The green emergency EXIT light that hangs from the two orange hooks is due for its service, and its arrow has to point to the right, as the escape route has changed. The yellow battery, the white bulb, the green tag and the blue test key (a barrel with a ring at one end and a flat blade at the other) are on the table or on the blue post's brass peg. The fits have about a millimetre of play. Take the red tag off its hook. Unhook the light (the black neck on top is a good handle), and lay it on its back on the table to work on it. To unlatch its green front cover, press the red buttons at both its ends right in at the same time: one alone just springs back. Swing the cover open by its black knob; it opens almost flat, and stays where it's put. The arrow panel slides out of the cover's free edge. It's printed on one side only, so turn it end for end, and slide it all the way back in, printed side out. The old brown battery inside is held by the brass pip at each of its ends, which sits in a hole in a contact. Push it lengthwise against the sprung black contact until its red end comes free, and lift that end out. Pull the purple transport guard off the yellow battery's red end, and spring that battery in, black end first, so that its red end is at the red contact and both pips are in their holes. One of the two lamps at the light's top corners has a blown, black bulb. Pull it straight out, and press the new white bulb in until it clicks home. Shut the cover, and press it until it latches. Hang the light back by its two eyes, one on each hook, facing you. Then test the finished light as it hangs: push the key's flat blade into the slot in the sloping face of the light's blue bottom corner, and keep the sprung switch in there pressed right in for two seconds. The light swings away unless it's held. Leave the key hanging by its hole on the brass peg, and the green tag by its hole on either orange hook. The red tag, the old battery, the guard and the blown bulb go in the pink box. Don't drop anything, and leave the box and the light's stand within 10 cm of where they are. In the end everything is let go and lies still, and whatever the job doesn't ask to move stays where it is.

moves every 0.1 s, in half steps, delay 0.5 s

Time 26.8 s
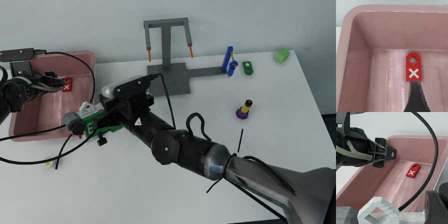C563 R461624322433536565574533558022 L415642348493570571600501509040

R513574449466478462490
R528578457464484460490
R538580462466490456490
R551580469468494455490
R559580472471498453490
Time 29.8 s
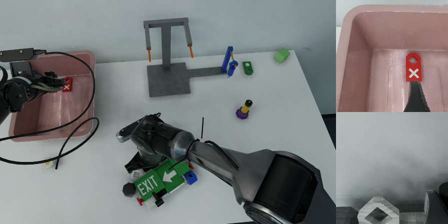C563 R489673294497600500584502554022 L415642348493570571600501509040

R527528487489502487490
R527528487489502487490
R527528487489502487490
R525526486491502489490
R523524488491502489490
R523524488491502489490
R521522488493502489490
R519518488493502491490
R515514489495500493490
R513512489495498493490
R513512489497498494490
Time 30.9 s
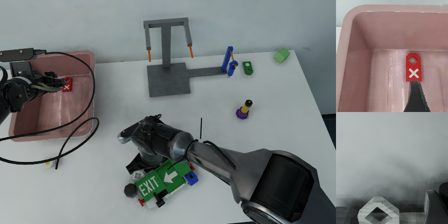C563 R490675294499600499584501554022 L415642348493570571600501509041

R511510489497498494523
R511510489496498496523
R509508493496498496518
R498496498
R494490499
R494490501
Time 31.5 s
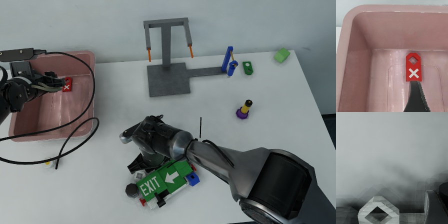C563 R491676293501600498585501553024 L415642348493570571600501509041

R494492501
R494492501
R492492503
R481466512507500511500
R468442523512500517500
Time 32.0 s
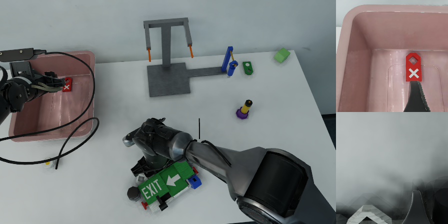C563 R494678292504600495585499553044 L415642348493570571600501509041

R457422532516500524500
R459430528514500521500
R481442526512484517500
R502454524509468515500
R512466521507464511500 L529498491498508500500
R520482518505468509500 L558498484496516500500
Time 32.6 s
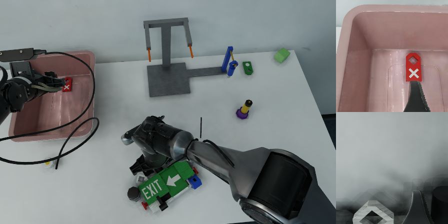C563 R492674293501600497584500554044 L415642348493570571600501509041

R523492512504470504500 L581498476494520501500
R517494510502478504500 L576500479494518501500
R515494512503478506500 L577502476494518501500
R519494510503478506500 L577502470494520501500
R521496510503474506500 L586502464496522504500
